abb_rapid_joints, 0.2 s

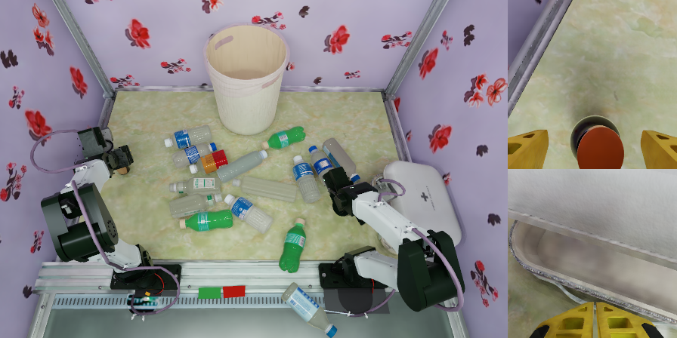R joints 18 66 31 -50 51 83, 195 -380 85, 28 -73 -62, -93 -37 1, 0. L joints 21 87 49 -12 0 0, 364 447 88, 60 23 -77, 36 -93 0, 61. Camera -165 0 946, 49 -1 -87, -1 -100 1
T_ROB_R: MoveAbsJ [17.7,66.1,31.1,-49.9,51.2,83.1], vmax, fine, tool0;
T_ROB_R: g_MoveTo 0.0;
T_ROB_L: MoveAbsJ [21.4,87.3,49.3,-12.3,0.3,0.3], vmax, fine, tool0;
T_ROB_L: g_MoveTo 61.1;

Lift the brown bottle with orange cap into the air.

T_ROB_R: MoveAbsJ [17.8,66.9,29.4,-47.5,51.8,83.8], vmax, fine, tool0;
T_ROB_L: g_MoveTo 60.2;
